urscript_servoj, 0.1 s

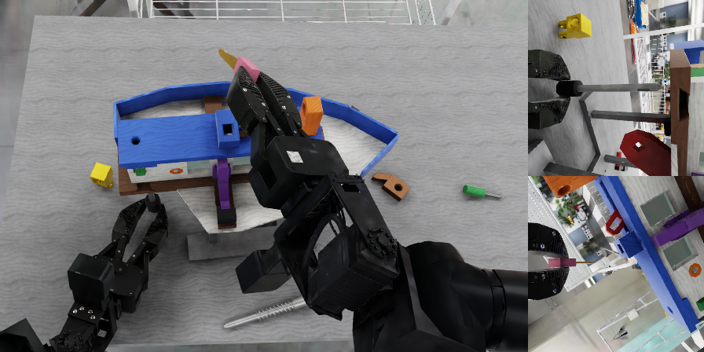R joints -55 -53 85 -135 102 26 63, 502 -45 344, 94 29 -19, -17 86 49, 12. L joints -27 40 -89 -85 49 -30 36, 469 91 29, 90 -34 -27, -35 -94 -1, 21. Camera 153 3 867, 40 -10 -91, -6 -99 8
servoj([-0.9630, -0.9238, 1.4918, -2.3494, 1.7748, 0.4524, 1.0928]) # right
rq_move(225) # right
servoj([-0.4660, 0.6897, -1.5546, -1.4879, 0.8468, -0.5152, 0.6300]) # left
rq_move(201) # left

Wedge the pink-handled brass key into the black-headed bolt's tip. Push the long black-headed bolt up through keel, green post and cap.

servoj([-0.9161, -0.8208, 1.6133, -2.3201, 2.1307, 0.3568, 1.2052]) # right
rq_move(255) # right
rq_move(255) # left
